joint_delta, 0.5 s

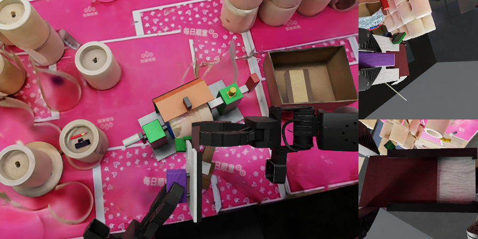R joints -18 -76 38 -128 56 -24 -26, 327 -32 411, 19 97 11, -42 -2 91, 89. L joints 49 51 -25 -146 77 -15 -25, 229 33 366, 62 -74 27, -42 -3 91, 24. Camera 213 28 1021, 24 -6 -97, -25 -97 0

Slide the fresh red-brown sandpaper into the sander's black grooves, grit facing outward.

R512494503489507513497489 L500500500500500500500476
